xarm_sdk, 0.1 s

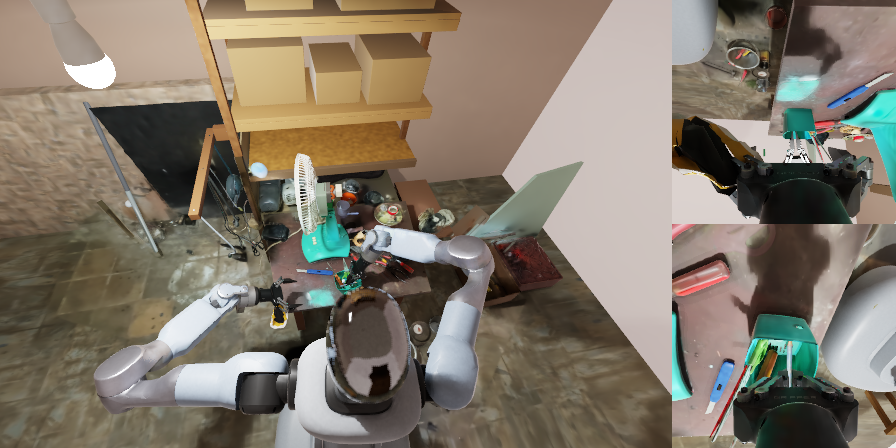R 455 -18 66, -23 42 -88, -93 -36 7, 6. L 377 181 140, 26 -87 -42, 96 29 1, 103. Camera -117 61 1216, 62 -2 -78, -1 -100 2
right.set_servo_cartesian([454.8, -17.8, 66.3, 175.6, 28.1, -70.7])
right.set_gripper_position(53)
left.set_servo_cartesian([377.2, 180.7, 140.2, 178.7, 64.9, 105.5])
left.set_gripper_position(846)

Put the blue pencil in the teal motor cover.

right.set_servo_cartesian([453.9, -19.8, 45.5, 175.5, 27.8, -70.9])
right.set_gripper_position(0)
left.set_servo_cartesian([377.3, 180.8, 140.3, 178.8, 64.9, 105.6])
left.set_gripper_position(849)
